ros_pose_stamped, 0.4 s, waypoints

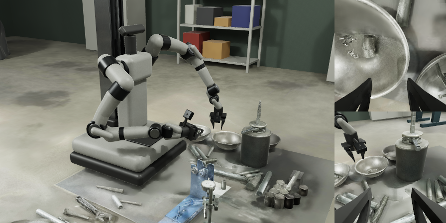R 389 73 275, 32 93 -15, 94 -33 -6, 49. L 337 470 131, 1 0 -100, -95 -30 -1, 44. Base. Camera 1063 -1358 947, -48 81 -34, 86 52 0
right_pose: {position: {x: 0.3890, y: 0.0729, z: 0.2752}, orientation: {x: -0.631, y: -0.421, z: -0.519, w: 0.394}}
right_gripper: {position: 0.0495}
left_pose: {position: {x: 0.3371, y: 0.4699, z: 0.1308}, orientation: {x: -0.807, y: 0.591, z: -0.002, w: 0.003}}
left_gripper: {position: 0.0442}
base: {forward: 0.0000, left: 0.0000, turn_left: 0.000}

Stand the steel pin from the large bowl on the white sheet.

right_pose: {position: {x: 0.3891, y: 0.0728, z: 0.2753}, orientation: {x: -0.630, y: -0.421, z: -0.519, w: 0.394}}
right_gripper: {position: 0.0507}
left_pose: {position: {x: 0.3946, y: 0.4642, z: 0.1378}, orientation: {x: -0.745, y: 0.667, z: -0.003, w: 0.007}}
left_gripper: {position: 0.0446}
